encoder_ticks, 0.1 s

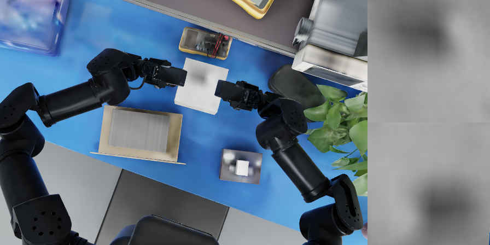R joints -48 -32 68 -90 -4 35 52, 482 -38 120, 9 50 -86, 99 6 14, 14. L joints -43 47 -63 -99 10 34 -49, 469 134 119, 15 -50 -85, -99 -6 -13, 15. Camera 278 38 1279, 6 2 -100, 33 -94 0
1507,1689,2818,1022,2001,2445,2635,14,1564,2580,1330,925,2160,2438,1492,15

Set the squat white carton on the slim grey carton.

1480,1715,2812,986,1994,2480,2659,14,1554,2616,1353,864,2184,2458,1476,14
